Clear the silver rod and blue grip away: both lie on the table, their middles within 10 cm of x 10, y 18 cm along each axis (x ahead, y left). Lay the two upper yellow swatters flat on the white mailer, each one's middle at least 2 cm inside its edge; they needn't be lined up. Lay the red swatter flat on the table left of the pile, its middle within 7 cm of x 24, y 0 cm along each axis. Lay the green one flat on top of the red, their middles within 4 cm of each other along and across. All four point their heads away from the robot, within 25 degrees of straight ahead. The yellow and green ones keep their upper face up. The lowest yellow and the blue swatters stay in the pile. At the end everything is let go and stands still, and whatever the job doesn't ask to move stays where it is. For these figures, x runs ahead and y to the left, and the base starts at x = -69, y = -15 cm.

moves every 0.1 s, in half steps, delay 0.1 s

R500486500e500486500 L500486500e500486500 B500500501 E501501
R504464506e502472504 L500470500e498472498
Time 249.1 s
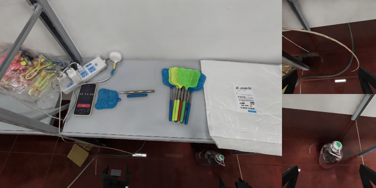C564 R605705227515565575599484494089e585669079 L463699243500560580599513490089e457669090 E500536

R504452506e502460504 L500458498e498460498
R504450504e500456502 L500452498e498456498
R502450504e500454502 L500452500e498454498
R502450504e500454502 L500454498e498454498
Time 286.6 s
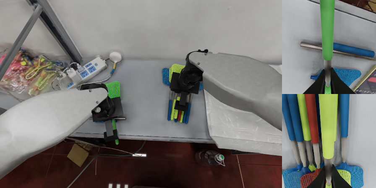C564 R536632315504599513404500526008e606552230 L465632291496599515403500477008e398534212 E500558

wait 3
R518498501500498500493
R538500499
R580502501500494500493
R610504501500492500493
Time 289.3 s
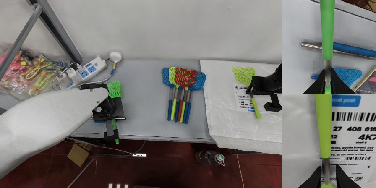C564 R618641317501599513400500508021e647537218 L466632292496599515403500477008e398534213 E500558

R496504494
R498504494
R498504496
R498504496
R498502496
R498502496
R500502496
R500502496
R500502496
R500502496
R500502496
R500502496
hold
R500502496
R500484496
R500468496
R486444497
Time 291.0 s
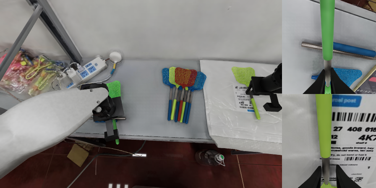C564 R617641316502599512400501507021e648536218 L466632292496599515403500477008e398534213 E500558

R478422506
R441434512504504502500
R405450517506506502500
R374470509506506504500
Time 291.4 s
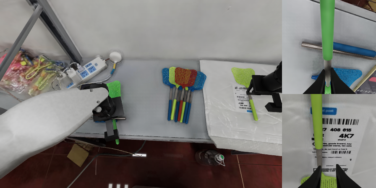C564 R612634313503599510400502509022e650534217 L466632292496599515403500477008e398534213 E500558

R354480500502504506500e454506533
R360484498e448510536
R370478503504504500500
R368472509506506502496
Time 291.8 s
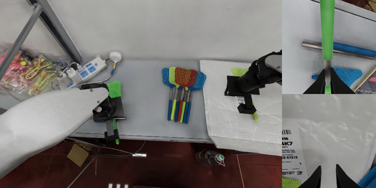C564 R585633312503599511401502513022e641538223 L466632292496599515403500477008e398534213 E500558

R362474506502504504500
R364476504502504504500
R364478502502506504500
R384482500502506502500
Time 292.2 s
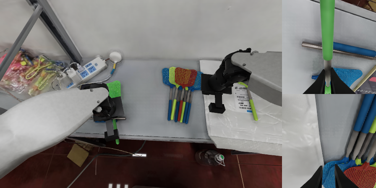C564 R559629312503599513401501517018e628541229 L466632292496599515403500477008e398534213 E500558

R400484503
R432496509
R457506515502504502500
R485512517
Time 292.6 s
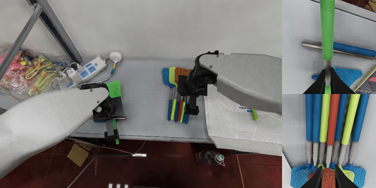C564 R540630311503599513402500518018e616544233 L466632292496599515403500477008e398534213 E500558

R501510516
R505500514
R505492512
R505488512
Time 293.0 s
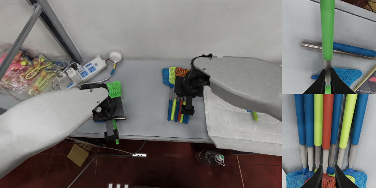C564 R540633312503599513402500520018e612546233 L466632292496599515403500477008e398534213 E500558

R503486512
R505486512
R503488510
R500492506
R500494502
R502496502
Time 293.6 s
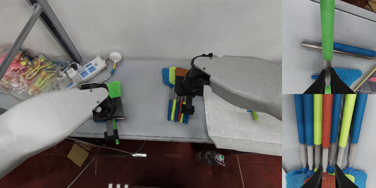C564 R540633313503599514402500520018e612546233 L466632292496599515403500477008e398534213 E500558

R500496502
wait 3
R506512504500504500500
R513528509498510498500
R513534511498510498500
R502538502
R492532499
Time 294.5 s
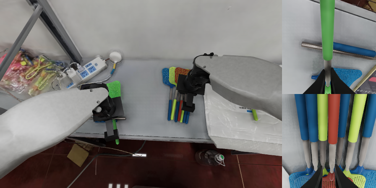C564 R543637316504599514403501525018e610546233 L466632292496599515403500477008e398534213 E500558

R496528498
R498516498500500498482
R498504496500500500482
R500504494500500500493
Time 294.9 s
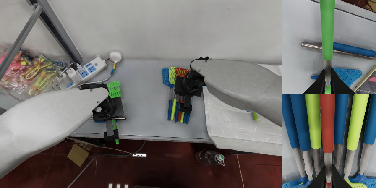C564 R542641316504599514403500525008e608548233 L466632292496599515403500477008e398534213 E500558

R502504494498500500493
R498504494498500500493
R498490494
R502478496
R498458496
R504444502
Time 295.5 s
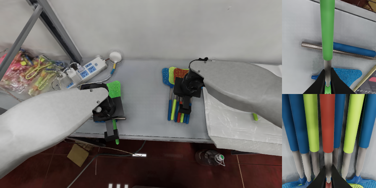C564 R541640315504599513403500524008e608548233 L466632292496599515403500477008e398534213 E500558

R507448508
R507454514
R505472508
R502486502
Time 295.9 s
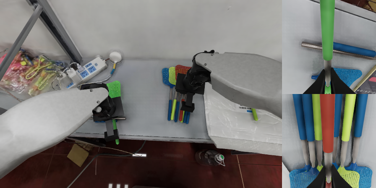C564 R541632315504599513403500524008e612546234 L466632292496599515403500477008e398534213 E500558

R502492502
R502494502
R502494504
R502494504
R500494502
R500494502
R500494502
R502496502
hold
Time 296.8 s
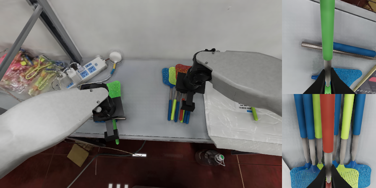C564 R541631315504599513403500525008e612545234 L466632292496599515403500477008e398534213 E500558

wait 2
R482500501500496500493
R464500501500492500493
R426502503500484500493
R388502502500476502493
R358502504500470502493
